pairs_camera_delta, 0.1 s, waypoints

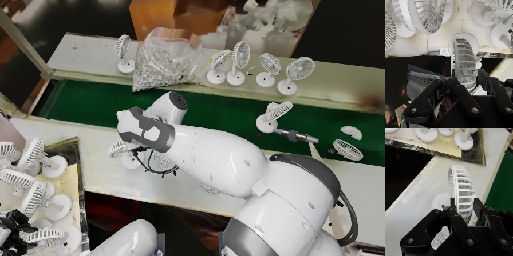R -253 54 883, -62 39 68, -34 -91 21, 39. L -501 345 698, 14 53 83, -33 -77 55, 43. Camera 1052, 0 -47 -88

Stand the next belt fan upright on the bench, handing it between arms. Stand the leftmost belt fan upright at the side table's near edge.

R: position x=+0 y=-3 z=-5 rotation rx=+0.4 ry=-0.2 rz=+0.3 grip=-38 | L: position x=-6 y=+34 z=+21 rotation rx=-0.2 ry=+2.4 rz=+2.4 grip=-40
